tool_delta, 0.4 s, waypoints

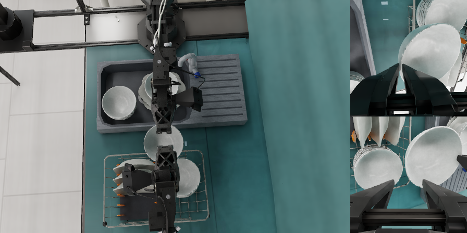R -22 1016 148, -1 92 40, -7 -40 91, 42. L -36 1044 288, 1 95 -32, 5 -32 -95, 3. Camera 1275, 0 96 29, 100 0 0

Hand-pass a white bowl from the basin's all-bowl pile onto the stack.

R502501498498500500501 L503503495498500500497
